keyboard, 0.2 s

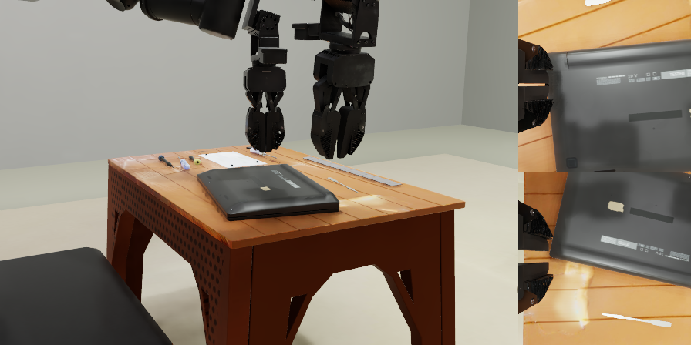R 126 182 974, -6 99 12, 88 0 47, 13. L 12 218 1226, 1 100 -7, -98 0 -18, 3. Camera 284, 0 22 98, 100 1 0

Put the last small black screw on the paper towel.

L> a9 f1 w27 q1 x3
